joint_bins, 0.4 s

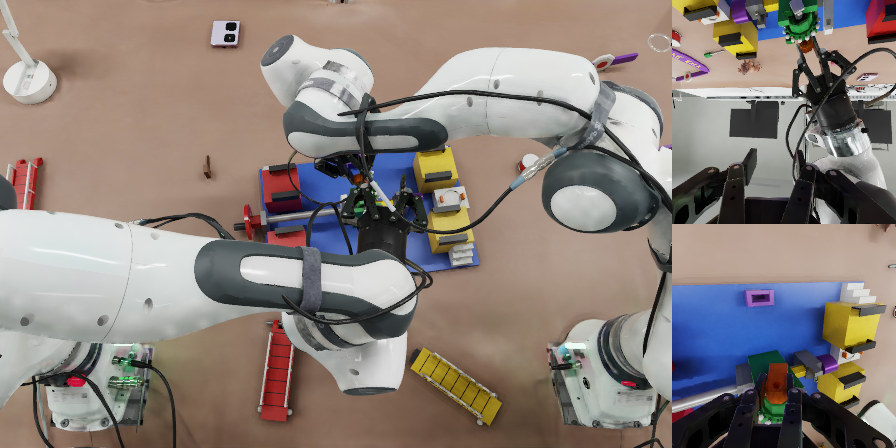R joints 42 46 20 -73 -16 90 59, 358 -25 123, -20 -40 -90, 14 -92 38, 25. L joints -92 14 1 -119 84 105 47, 252 -62 322, 97 -11 -23, 11 99 -2, 47. Camera -94 15 1027, 35 1 -94, 1 -100 -1

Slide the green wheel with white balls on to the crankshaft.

128 130 127 127 128 131 128 0 128 128 128 128 128 128 128 139
